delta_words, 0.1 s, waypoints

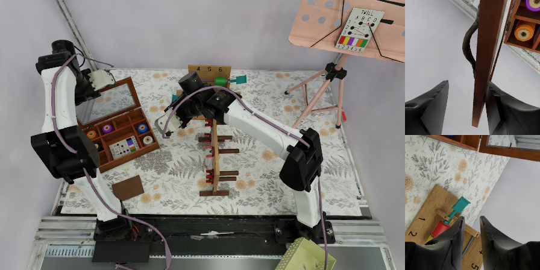R -91 674 494, -70 66 28, -50 -73 47, 19. L -441 672 537, -20 91 37, 42 42 -80, 45. Camera 896, 1 87 50, 100 -1 0

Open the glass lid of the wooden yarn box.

R right 59 up 61 away 21 tipnear 5 cw 21 tipleft 7 open 17 L left 19 down 11 away 26 tipnear 2 cw 1 tipright 1 close 1
